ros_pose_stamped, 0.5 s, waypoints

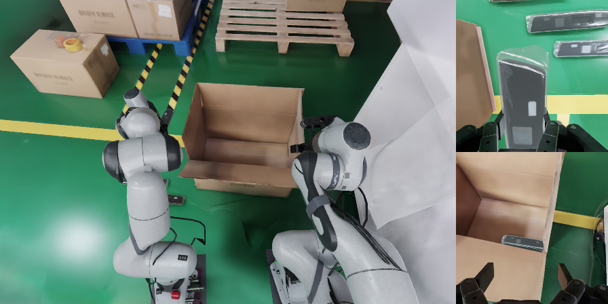R 349 -300 583, 50 2 -87, 2 -100 -1, 88. L 689 359 314, 15 -8 -99, 21 98 -4, 50. Camera -166 18 1354, 56 -2 -83, -6 -100 -2
right_pose: {position: {x: 0.3492, y: -0.3001, z: 0.5829}, orientation: {x: -0.966, y: -0.009, z: -0.257, w: 0.008}}
right_gripper: {position: 0.0878}
left_pose: {position: {x: 0.6892, y: 0.3587, z: 0.3142}, orientation: {x: 0.102, y: 0.991, z: -0.031, w: 0.079}}
left_gripper: {position: 0.0505}

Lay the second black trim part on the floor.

left_pose: {position: {x: 0.6893, y: 0.3669, z: 0.0876}, orientation: {x: 0.109, y: 0.990, z: -0.028, w: 0.089}}
left_gripper: {position: 0.0110}
